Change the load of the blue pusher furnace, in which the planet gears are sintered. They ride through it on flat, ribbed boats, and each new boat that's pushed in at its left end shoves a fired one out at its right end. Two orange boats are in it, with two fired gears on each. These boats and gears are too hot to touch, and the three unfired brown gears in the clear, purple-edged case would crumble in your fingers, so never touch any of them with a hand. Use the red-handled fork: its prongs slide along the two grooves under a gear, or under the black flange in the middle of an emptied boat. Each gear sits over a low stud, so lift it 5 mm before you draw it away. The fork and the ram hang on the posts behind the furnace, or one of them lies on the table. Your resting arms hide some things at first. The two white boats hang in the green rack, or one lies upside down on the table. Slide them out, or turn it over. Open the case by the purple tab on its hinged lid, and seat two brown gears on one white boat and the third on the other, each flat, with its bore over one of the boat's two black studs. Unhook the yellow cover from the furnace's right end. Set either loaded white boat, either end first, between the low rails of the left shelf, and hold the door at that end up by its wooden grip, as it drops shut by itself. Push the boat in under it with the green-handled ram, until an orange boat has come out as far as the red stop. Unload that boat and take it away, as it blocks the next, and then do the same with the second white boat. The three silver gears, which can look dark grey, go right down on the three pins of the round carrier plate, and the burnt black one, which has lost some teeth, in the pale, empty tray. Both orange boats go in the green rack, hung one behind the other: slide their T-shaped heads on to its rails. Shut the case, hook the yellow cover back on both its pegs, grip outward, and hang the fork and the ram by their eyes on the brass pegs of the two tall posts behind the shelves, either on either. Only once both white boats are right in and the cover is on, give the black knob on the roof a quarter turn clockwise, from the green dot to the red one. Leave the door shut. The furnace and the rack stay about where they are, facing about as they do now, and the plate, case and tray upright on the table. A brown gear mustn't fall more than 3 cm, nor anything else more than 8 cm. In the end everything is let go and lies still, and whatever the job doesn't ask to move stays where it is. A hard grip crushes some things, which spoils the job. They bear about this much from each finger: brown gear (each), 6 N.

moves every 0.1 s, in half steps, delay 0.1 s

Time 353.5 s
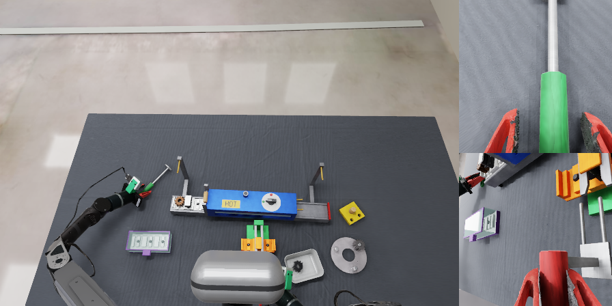C561 R521781282444554563569573498018 L404814377550564558575500434038

L506508501
L502506500
L502504500
L500504498
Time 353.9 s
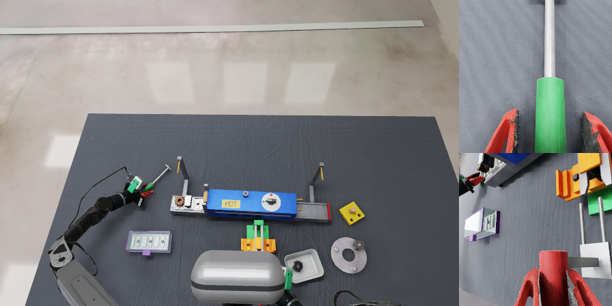C561 R521781282444554563569573498018 L405814378550564558575500434038

L500504498500502500462
L499504498500502500462
L500504498498500500478
L501504496500500502483
